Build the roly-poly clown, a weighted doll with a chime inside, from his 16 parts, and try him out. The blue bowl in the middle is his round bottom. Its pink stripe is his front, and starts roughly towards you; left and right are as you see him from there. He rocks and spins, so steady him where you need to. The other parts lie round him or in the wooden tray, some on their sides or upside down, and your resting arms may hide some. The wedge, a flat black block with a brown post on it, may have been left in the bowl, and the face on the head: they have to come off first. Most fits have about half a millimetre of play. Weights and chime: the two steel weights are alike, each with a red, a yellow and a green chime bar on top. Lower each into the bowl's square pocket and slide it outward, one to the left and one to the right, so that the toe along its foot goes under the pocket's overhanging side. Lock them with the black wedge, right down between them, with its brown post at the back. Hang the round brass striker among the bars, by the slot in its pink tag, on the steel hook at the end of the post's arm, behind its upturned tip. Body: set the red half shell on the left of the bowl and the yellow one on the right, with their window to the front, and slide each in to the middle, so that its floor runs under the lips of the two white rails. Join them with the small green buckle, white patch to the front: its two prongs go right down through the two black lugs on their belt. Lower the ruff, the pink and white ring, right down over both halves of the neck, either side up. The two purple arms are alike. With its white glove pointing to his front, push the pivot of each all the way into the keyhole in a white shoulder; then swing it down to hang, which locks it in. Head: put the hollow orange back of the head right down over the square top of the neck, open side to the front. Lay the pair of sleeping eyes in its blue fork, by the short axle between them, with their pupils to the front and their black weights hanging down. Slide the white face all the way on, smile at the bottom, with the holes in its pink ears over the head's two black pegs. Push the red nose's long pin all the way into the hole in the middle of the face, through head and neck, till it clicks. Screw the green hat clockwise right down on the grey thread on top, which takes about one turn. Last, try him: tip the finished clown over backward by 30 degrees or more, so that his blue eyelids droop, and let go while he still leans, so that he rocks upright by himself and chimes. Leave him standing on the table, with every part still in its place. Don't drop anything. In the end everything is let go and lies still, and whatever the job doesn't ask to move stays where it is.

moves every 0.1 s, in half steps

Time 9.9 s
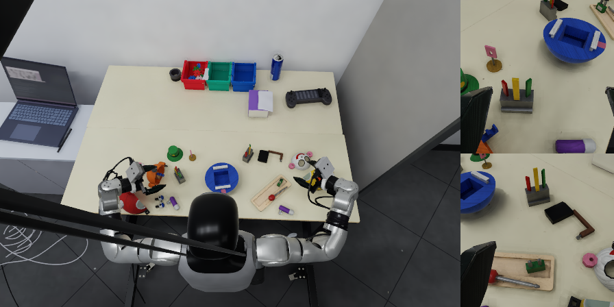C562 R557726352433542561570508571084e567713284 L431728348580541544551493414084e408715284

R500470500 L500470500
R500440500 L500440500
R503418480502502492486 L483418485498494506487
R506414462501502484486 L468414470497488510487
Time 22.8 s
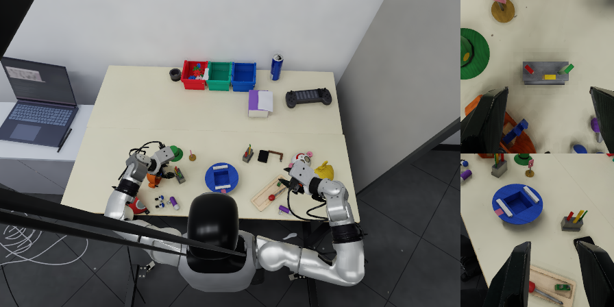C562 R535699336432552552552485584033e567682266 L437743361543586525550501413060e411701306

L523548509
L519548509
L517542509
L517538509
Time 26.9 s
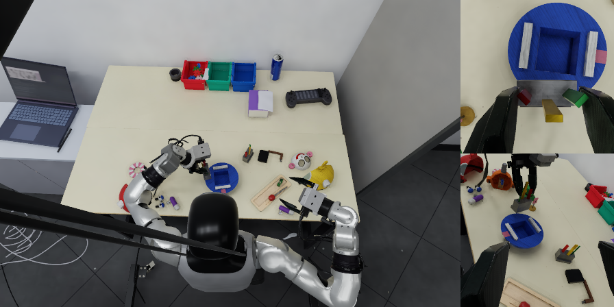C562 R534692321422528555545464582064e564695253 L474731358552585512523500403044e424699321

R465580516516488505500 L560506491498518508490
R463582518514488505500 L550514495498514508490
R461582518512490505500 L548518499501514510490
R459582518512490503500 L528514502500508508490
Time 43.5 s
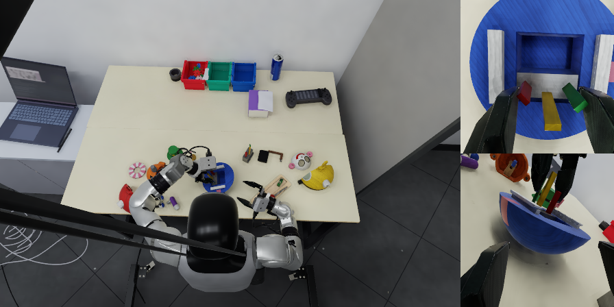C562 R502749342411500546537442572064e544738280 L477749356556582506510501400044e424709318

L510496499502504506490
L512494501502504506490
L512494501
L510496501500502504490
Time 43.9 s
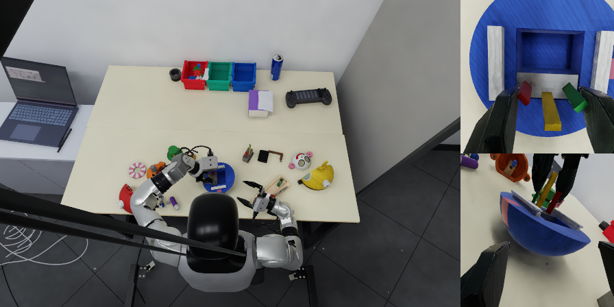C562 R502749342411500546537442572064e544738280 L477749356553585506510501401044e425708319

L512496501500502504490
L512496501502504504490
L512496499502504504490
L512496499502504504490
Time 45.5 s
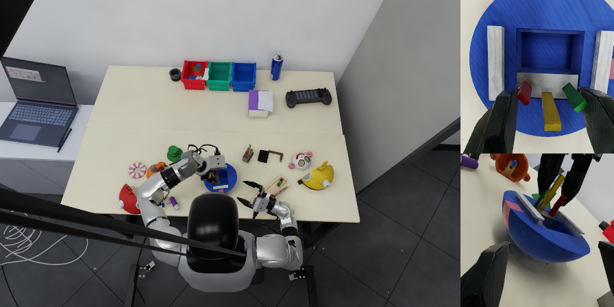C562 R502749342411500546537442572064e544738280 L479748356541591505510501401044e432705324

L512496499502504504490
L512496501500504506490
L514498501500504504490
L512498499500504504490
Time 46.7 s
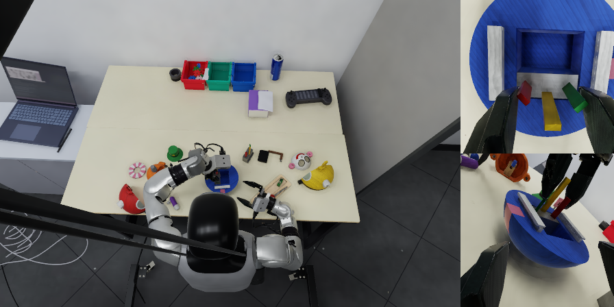C562 R502749342411500546537442572064e544738280 L481748357531595504511500401044e437702327

L510498499
L510498499
L510498499
L510498499
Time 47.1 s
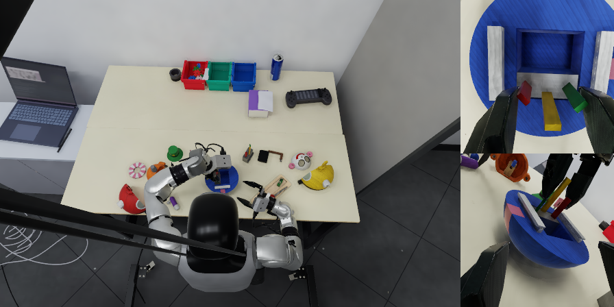C562 R502749342411501546537442572064e544738280 L481748357530595504511500401044e438702327

L508498500
L506498500
L506500500
L506500500
L506500500
L506500500
L506498500
L506500500
L506500500
L506500500
L502500500500502498514
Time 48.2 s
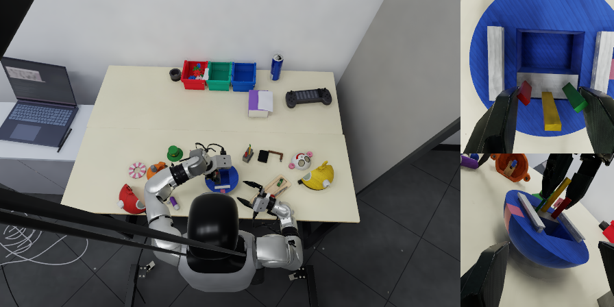C562 R502749342411501546537442572064e544738280 L481748357530595504511501401045e438702327

L500500502500500500514
L500498502500500500511
L504496496
L500474494
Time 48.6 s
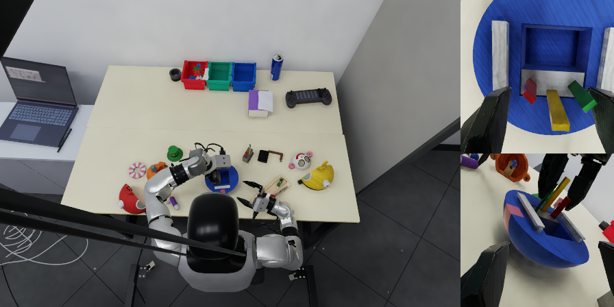C562 R502749342411501546537442572064e544738280 L480749358528596505512502401056e437701327

L494454494
L492440492
L493440488496504496500
L501460488496504496500
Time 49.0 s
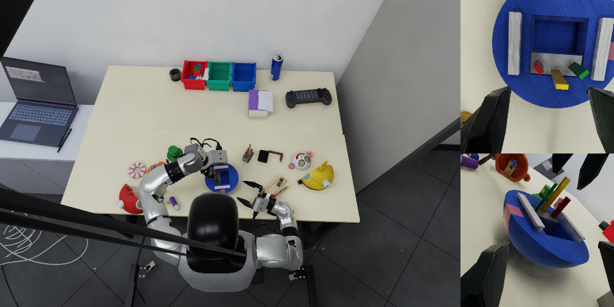C562 R502749342411501546537442572064e544738280 L477740358528596507513504401056e435696327

L505480488496504496500
L507492490496504496500
L508492492496504496500
L508494492
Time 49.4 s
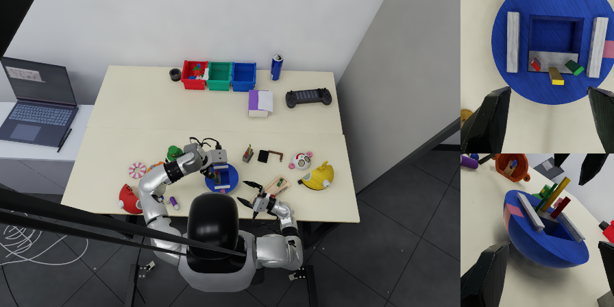C562 R502749342411501546537442572064e544738280 L477739358528596506512503401056e435695327

L508494494
L506494496
L506494498
L504496500
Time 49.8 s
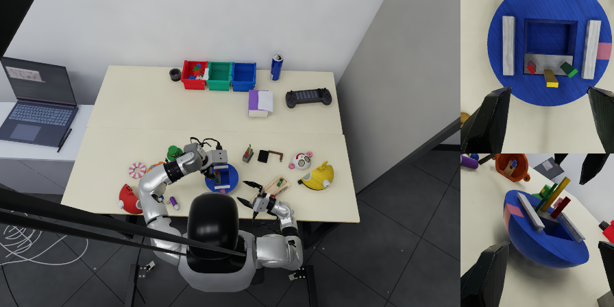C562 R502749342411501546537442572064e545738280 L478739357529596505511502401056e435695327

hold
hold
hold
R509474489500500494460 L474508501502498500500
R519448479501500490460 L448516501
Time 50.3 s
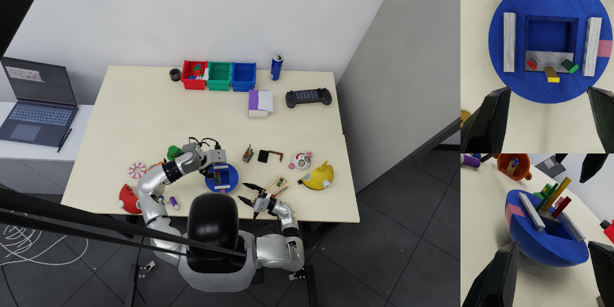C562 R504747341411504545535441573040e546737278 L475739357529595505512501401056e433695326

R519438477501500490471 L446520499502498498500
R519430481503500488490 L454518500
R523428481505500484500 L454518500
R527420479505500480500 L448520503502500498500
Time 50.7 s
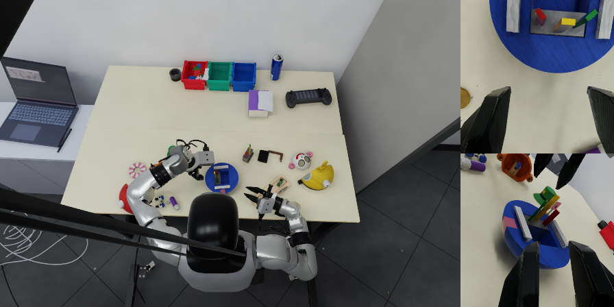C562 R508736336411512545527437572021e554731272 L466742357531595506514502401056e426697322

R519442487503500488500 L464514502
R522440491505500482500 L486508501
R528436492506500472500 L496504500
R524446493505500474500 L496504498
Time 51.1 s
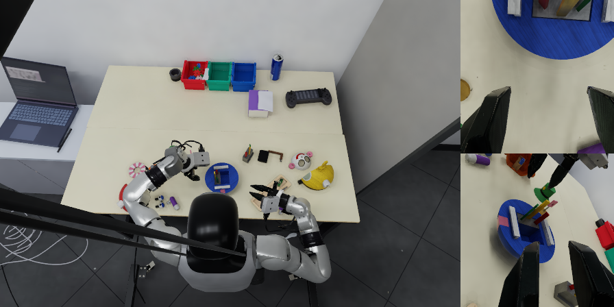C562 R512726334413524544516431571021e561723270 L463743357532595506513502401056e423698320

R522452501506502472500 L496504498
R526456507506502466500 L496504500
R527458513508500458500 L496504500
R525464519508500458500 L496504500
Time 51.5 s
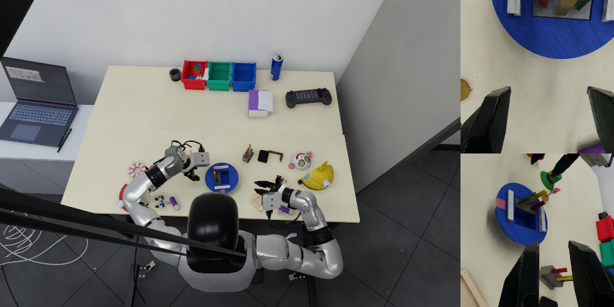C562 R515720335420542543498427568021e566713273 L463743357531595506513502401056e423698320

R523472525510502457500 L496502500
R523480527508502458500 L498502500
R522486531508502456500
R522492535508502456500
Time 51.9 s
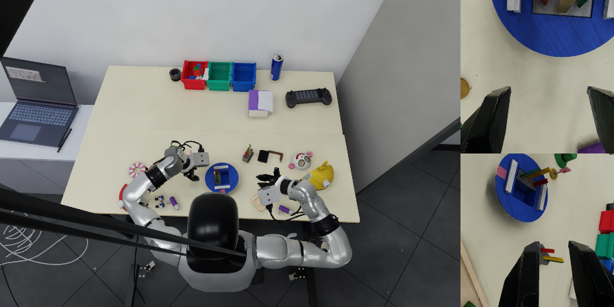C562 R517716339433560544476426563021e569702279 L462744357531595506513502401056e423698320

R522502537508504456500
R524506539508504456500
R522508541508504456500
R520510543506504456500
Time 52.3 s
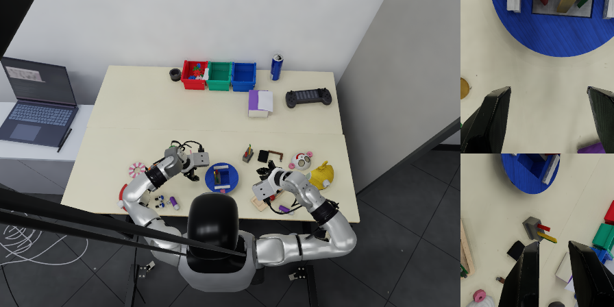C562 R518714344451573548454432557021e569691287 L462744357531595506513502401056e423698320

R520522543504506456500
R522534543500508454500
R524534545501508450500
R523526549507508450500
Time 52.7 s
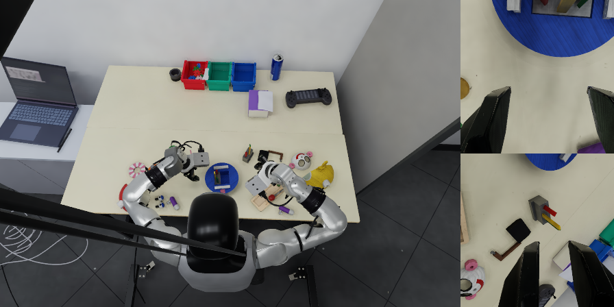C562 R518719351471582549436445554021e566694299 L462744357531595506513502401056e423698320

R521524553509508449500
R517524555511506451500
R511524559511506451500
R507528562511506451500e455488557
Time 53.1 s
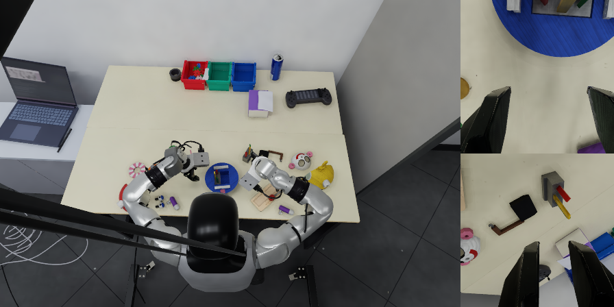C562 R517724359494585552422464550021e559696310 L462744357531595506513502401056e423698320

R500530566513504451500e447484557
R500540566511506451500
R491546565512504455500
R493534562512506461500
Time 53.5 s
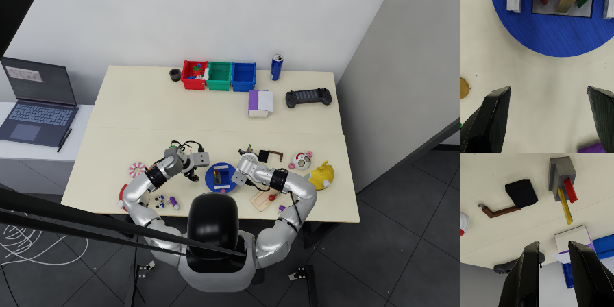C562 R514733368516581556413485548021e548696320 L462744357531595506513502401056e423698320

R497522556512506469500
R502506542511504479500e463484520
R500502536511504485500e469480516
R496504530509504489500
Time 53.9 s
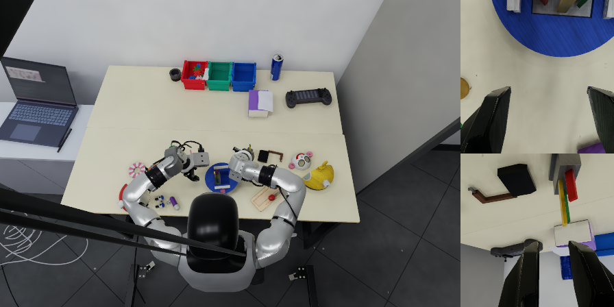C562 R513737374527576559412495547021e541696324 L462744357531595506513502401056e423698320

R493510526505504490500
R495500526508504492500
R495494526510502493500
R495492526510500493500
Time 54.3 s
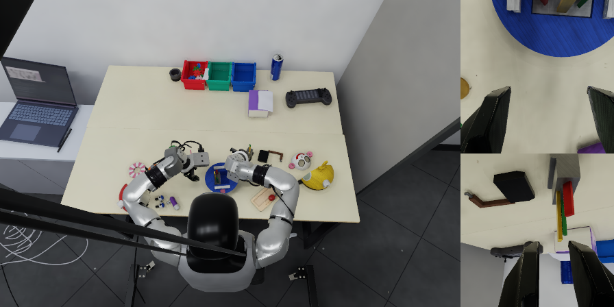C562 R511741376532575558412500548021e536697326 L462744357531595506513502401056e423698320

R495490526510500493500e476486507
R495492526510502493500e476484507
R497494520508504496500
R499494514504504500500
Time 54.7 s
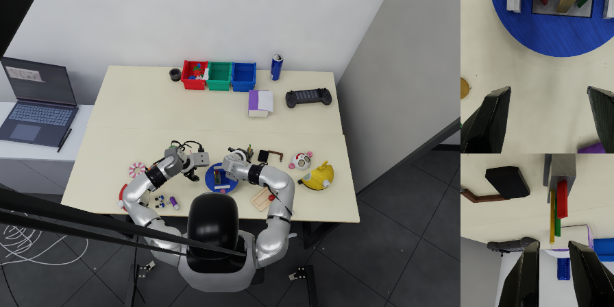C562 R510742378534572560412503547021e533696327 L462744357531595506513502401056e423698320

R501484514506502502500
R501482512506502502500
R499482512506502502500
R499482512506502502500
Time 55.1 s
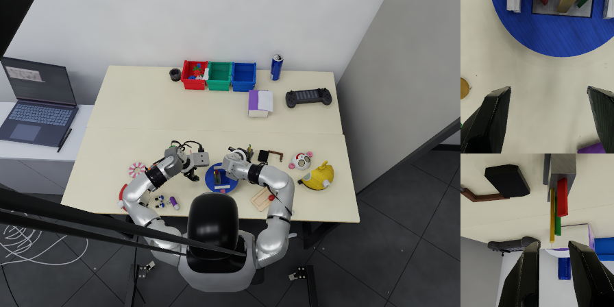C562 R511742379535572560412502548021e532696327 L462744357531595506513502401056e423698320

R499486510
R496490506
R498494504
hold
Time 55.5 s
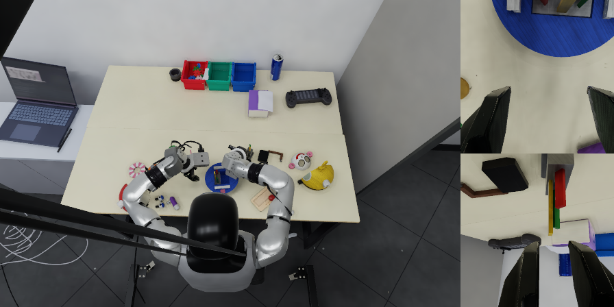C562 R510740380535571561413501549021e532695327 L462744357531595506513502401056e423698320

hold
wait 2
R511516517
R522534537502502500500
R530544542
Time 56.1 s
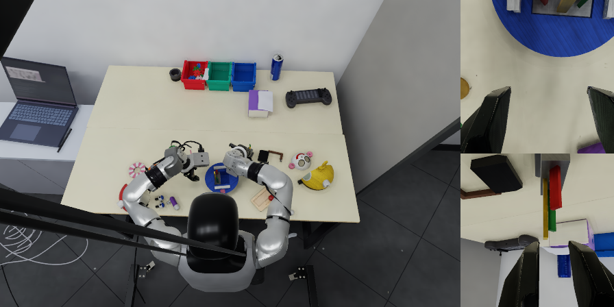C562 R511743384533571562412499548021e531697327 L462744357531595506513502401056e423698320

R532544536
R523528523
R515516509
R510508501
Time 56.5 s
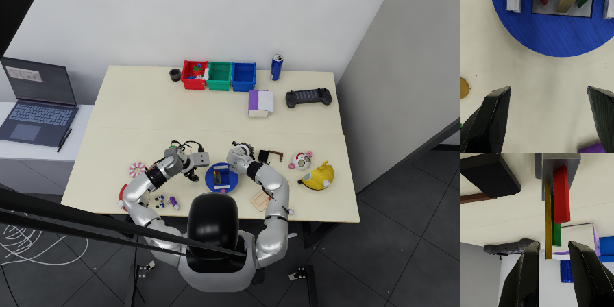C562 R514747388534571562413499549021e529699327 L462744357531595506513502401056e423698320

R508508498500502498480
R506508498500500498480
R506504500500500498493
hold
